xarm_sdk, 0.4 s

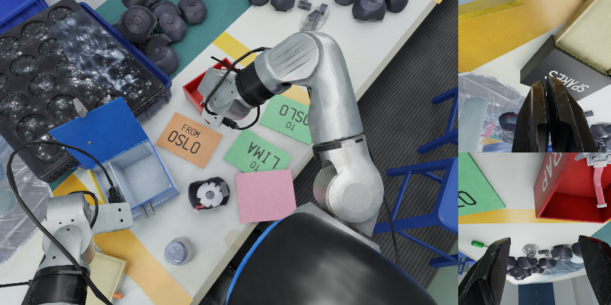R 280 -294 101, 5 -57 -82, 100 -2 7, 55. L 347 160 105, 18 30 -94, -80 60 4, 0. Camera 102 10 690, 18 -25 -95, -82 -57 0
right.set_servo_cartesian([280.3, -294.5, 100.7, 174.8, 34.8, 86.1])
right.set_gripper_position(565)
left.set_servo_cartesian([347.2, 160.4, 104.8, 177.6, 20.6, -127.8])
left.set_gripper_position(0)

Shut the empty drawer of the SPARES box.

right.set_servo_cartesian([280.2, -294.4, 100.8, 174.8, 34.8, 86.1])
right.set_gripper_position(576)
left.set_servo_cartesian([291.6, 199.6, 77.8, 175.4, 20.6, -146.9])
